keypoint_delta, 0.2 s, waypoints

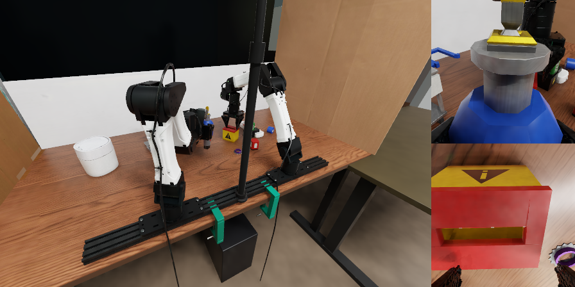R 95 431 912, -3 100 -9, 83 -3 -55, 63. L -40 344 741, 39 10 92, 92 -1 -39, 54. Camera 528, 0 51 86, 100 0 0

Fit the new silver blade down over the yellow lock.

R514503426492498506513503525 L500501500488501505511500495
